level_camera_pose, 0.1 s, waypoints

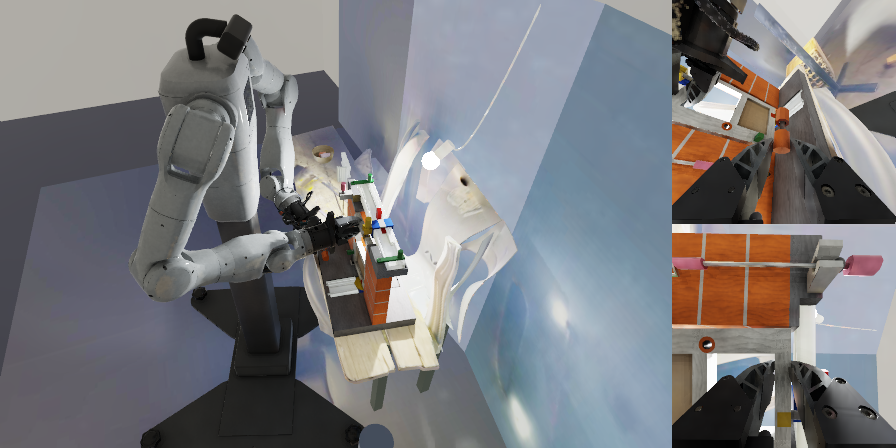R 67 826 867, 90 0 43, 1 -100 0, 18. L -47 968 931, 60 36 -72, -61 79 -12, 19. Camera 1058, 0 69 73, 100 0 0
R517707467590500543501400500018 L488742483560536428439579488019

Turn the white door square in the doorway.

R514707465581500558500400500013 L488742483560536429439579488000
